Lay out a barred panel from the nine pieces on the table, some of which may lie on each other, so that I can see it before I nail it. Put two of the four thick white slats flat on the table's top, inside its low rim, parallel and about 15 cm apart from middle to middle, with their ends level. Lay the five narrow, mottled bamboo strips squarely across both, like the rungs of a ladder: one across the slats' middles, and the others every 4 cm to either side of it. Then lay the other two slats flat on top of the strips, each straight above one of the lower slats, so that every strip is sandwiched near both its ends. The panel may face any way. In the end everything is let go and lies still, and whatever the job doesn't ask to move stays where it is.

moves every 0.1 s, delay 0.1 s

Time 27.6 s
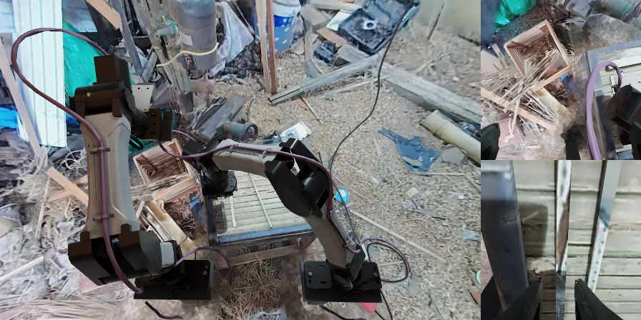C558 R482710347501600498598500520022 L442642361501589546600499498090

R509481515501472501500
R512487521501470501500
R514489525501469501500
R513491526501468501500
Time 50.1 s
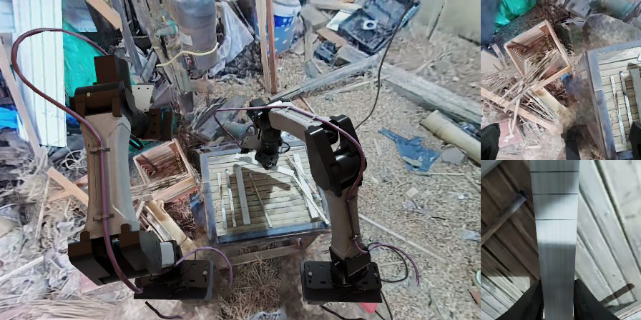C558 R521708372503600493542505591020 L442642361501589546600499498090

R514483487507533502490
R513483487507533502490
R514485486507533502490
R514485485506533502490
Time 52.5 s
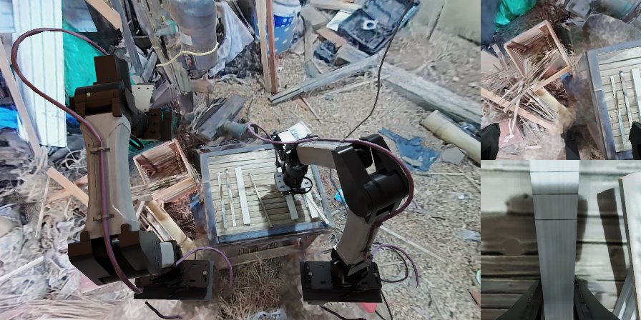C558 R537717352499600497599502516020 L442642361501589546600499498090

R500499506502502500490
R500498506502502500490
R500497507503502500490
R500497507503502500490
R500497506502502500490
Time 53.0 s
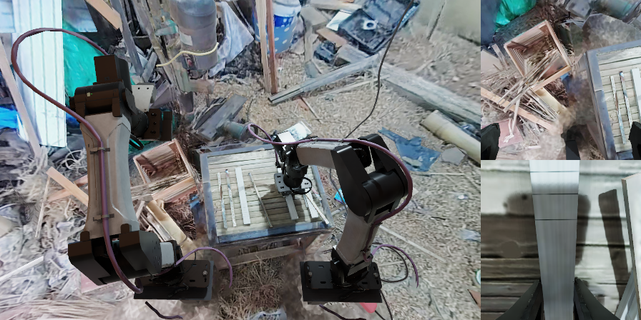C558 R537718352499600497599502516020 L442642361501589546600499498090

R501497505
R501497505
R500497504
R499497504
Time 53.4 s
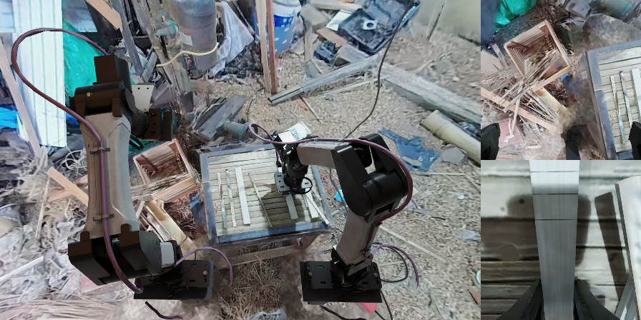C558 R537718353498600498599502515020 L442642361501589546600499498090

R499497504
R499498503
hold
hold
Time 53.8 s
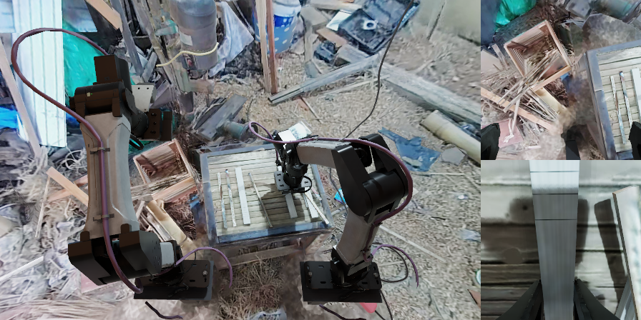C558 R537717354498600499599502514020 L442642361501589546600499498090

hold
R500500500500500500514
R500500500500500500513
R500500500500500500510
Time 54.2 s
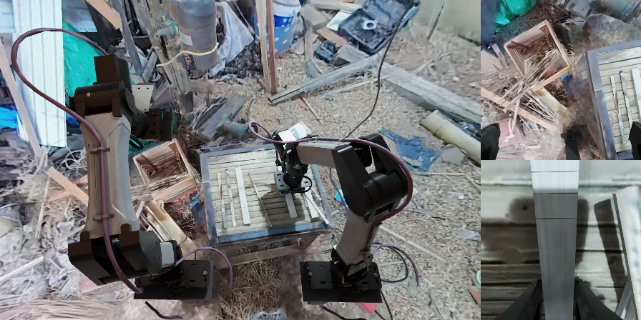C558 R537717354498600499599502514027 L442642361501589546600499498090

hold
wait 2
R500497500
R500495500
R500489500
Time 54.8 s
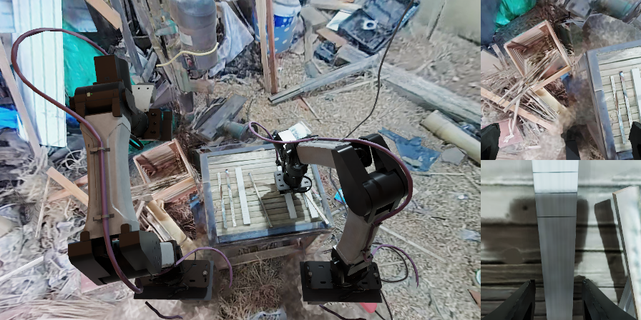C558 R537717354498600499599502514032 L442642361501589546600499498090

R500484499
R499481499500498500500
R497479498501496500500
R487482495500493499500
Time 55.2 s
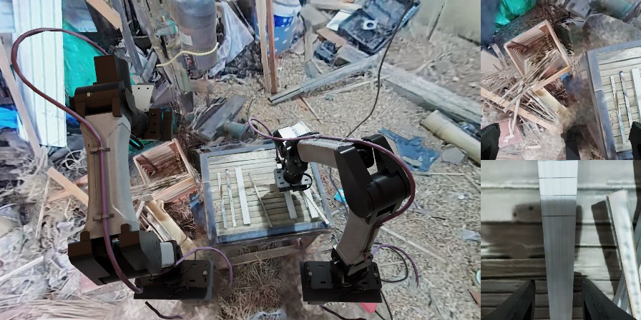C558 R536714355498600499599502514032 L442642361501589546600499498090

R477486492500492499500
R465491489500491499500
R463494488499492499500
R468497490499495499500
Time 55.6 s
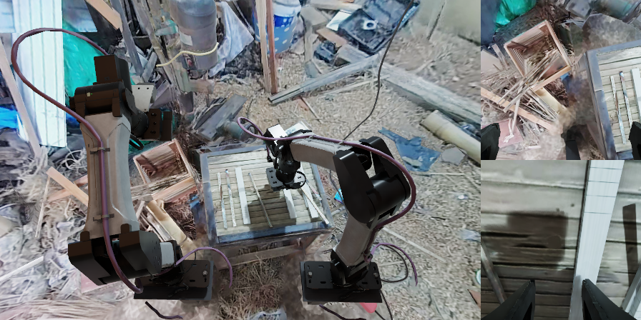C558 R528710353498600500597502523032 L442642361501589546600499498090

R478501492
R484504492498499498500
R486505491497499498500
R486503493498498498500
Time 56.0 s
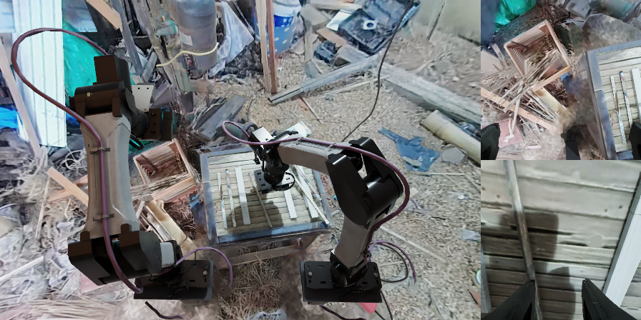C558 R520709351497600501596503527032 L442642361501589546600499498090

R487503494498498498500
R490503494498498498500
R491504494498498498500
R493504494498498498500
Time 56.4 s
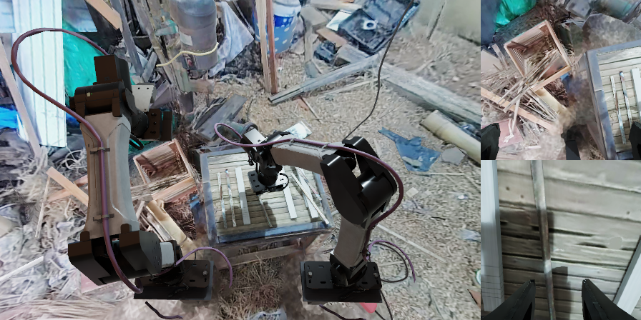C558 R516708351497600501596503529032 L442642361501589546600499498090

R493504495498498498500
R493503495499497498500
R495503495499498498500
R497504495
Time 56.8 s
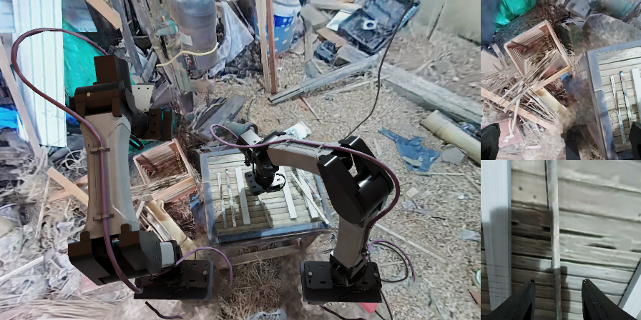C558 R514708350497600500595503531032 L442642361501589546600499498090

R499504496
R500504497
R500504497
R500504497
R500503497
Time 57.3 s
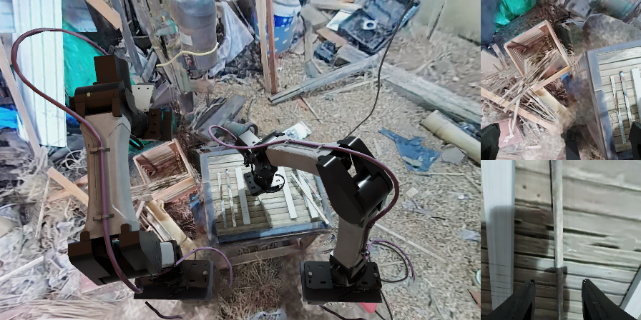C558 R513709350498600500595502531032 L442642361501589546600499498090

R500502498
hold
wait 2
R500503499500500500491
R499507498500500500491
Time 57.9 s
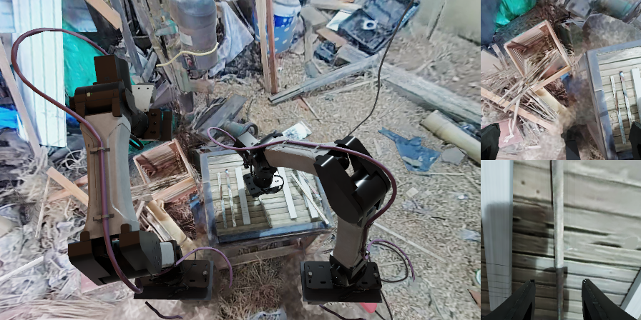C558 R514709349499600500595501531032 L442642361501589546600499498090

R499513498500500500494
R500517499
R501518499
R502517498
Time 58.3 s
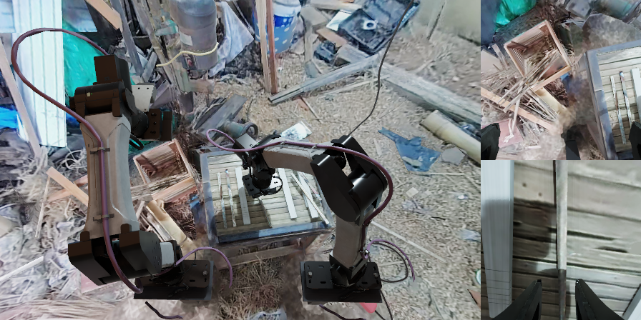C558 R513712349499600499595501532023 L442642361501589546600499498090

R502513499
R502512498
R502512498
R502514498
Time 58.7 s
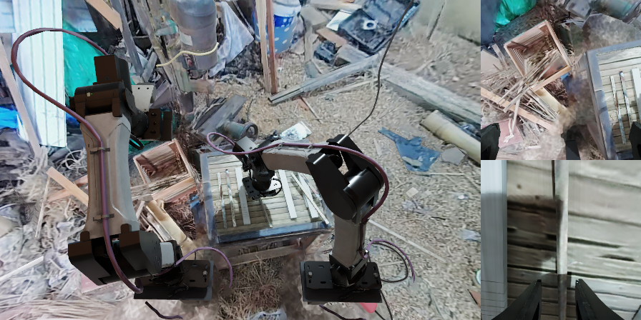C558 R513715349499600500595501532023 L442642361501589546600499498090

R503513498
R503511497
R503507497
R503506498
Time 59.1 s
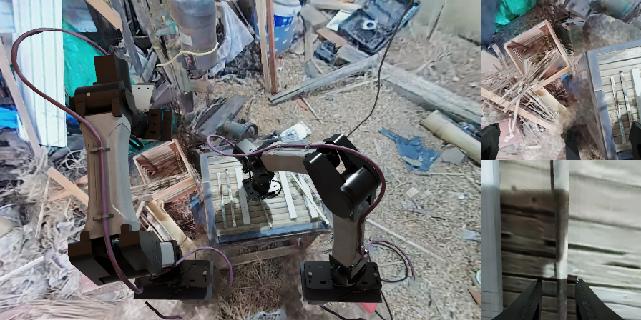C558 R513717349499600500595501532023 L442642361501589546600499498090

R503505497
R503505497
R503504497
R501502499
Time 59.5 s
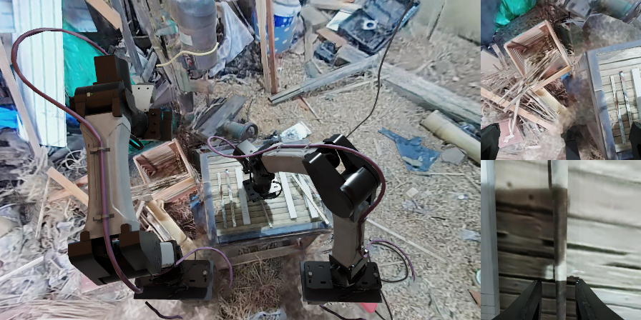C558 R513718349499600500595501532023 L442642361501589546600499498090

hold
hold
hold
hold
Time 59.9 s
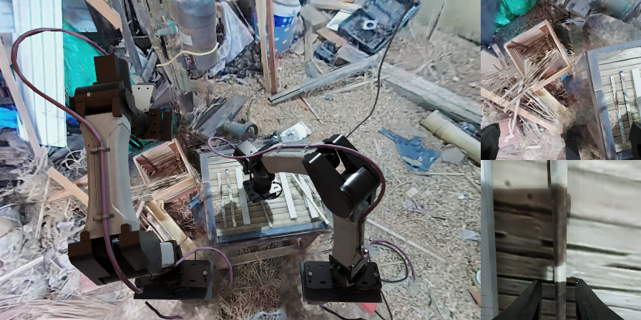C558 R513718349499600500595501532023 L442642361501589546600499498090

R501500500499500500477
R501500500499500500477
R501500500499500500493
R500500499499500500495
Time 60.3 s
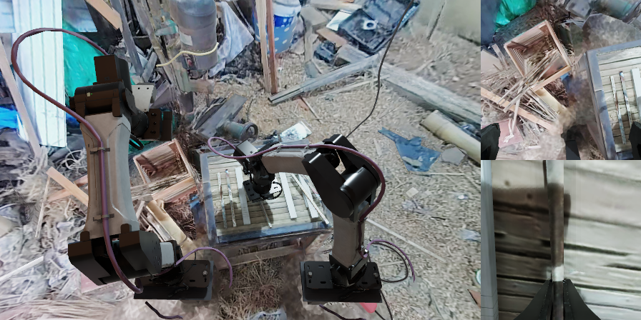C558 R513718348499600500595501532006 L442642361501589546600499498090

R500500499499500500495
R500500500499500500495
R500496500
R499493500
R499486500
R499480500
R498475502501497501495
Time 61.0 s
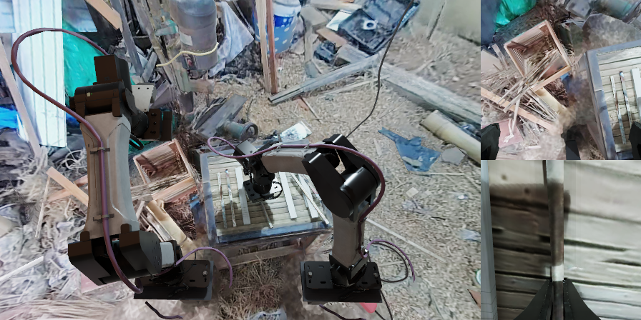C558 R514718348500600498595500532006 L442642361501589546600499498090

R497471503502494502495
R496472503503486503495
R496474503503479503495
R497480500503473502495
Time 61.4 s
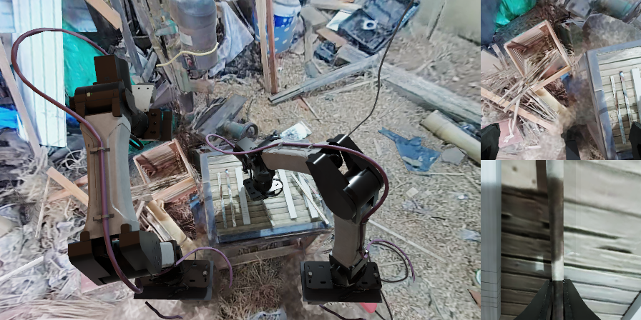C558 R514714347501600497593500538006 L442642361501589546600499498090

R499484498503470502495
R500485495503469503495
R502487492503468503495
R504489488502468502495
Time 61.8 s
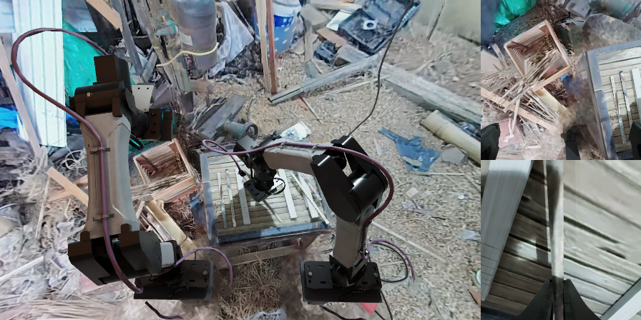C558 R515711347501600497580500560006 L442642361501589546600499498090

R503491487502467502495
R502492487503467502495
R502492487503467502495
R501491488504467503495
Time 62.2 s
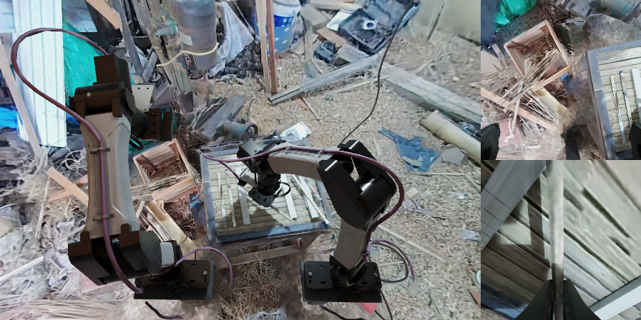C558 R517711342502600496560501580006 L442642361501589546600499498090

R500491490504467503495
R500492490504467503495
R500492490504467503495
R500494490504467503495
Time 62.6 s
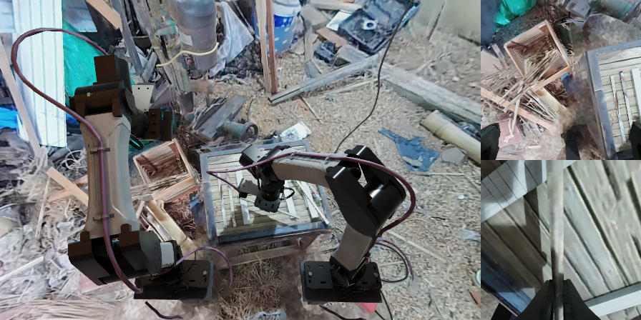C558 R519711338502600497534502594006 L442642361501589546600499498090

R500495492504467503495
R498500495504467503495
R497503498503469503495
R496502500503477503495
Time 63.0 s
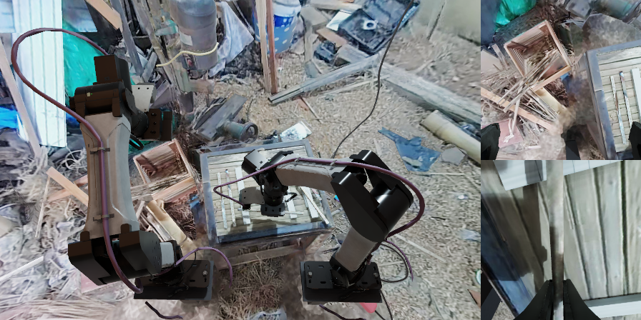C558 R521712334503600498505502600006 L442642361501589546600499498090

R495502502503484503495
R495504502503489503495
R496506501502492503495
R497506500502494502495
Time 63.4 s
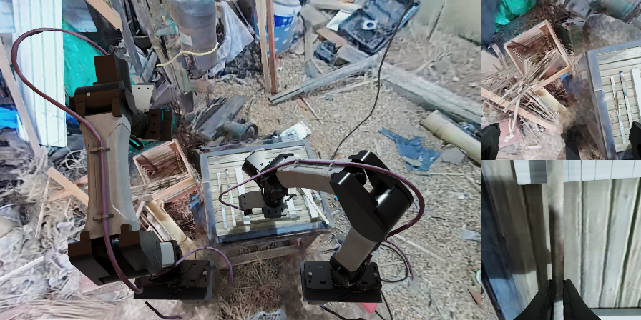C558 R520713335501600499490501600006 L442642361501589546600499498090

R497506500501496502495
R497506500501497501495
R497506500
R497504499
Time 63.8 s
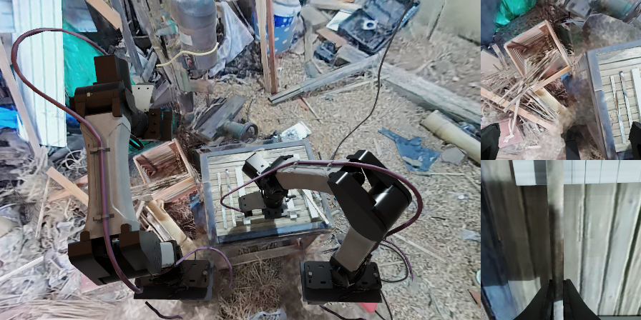C558 R520715335501600500488500599006 L442642361501589546600499498090

R498502499
R498501499
R498501498
R498501498
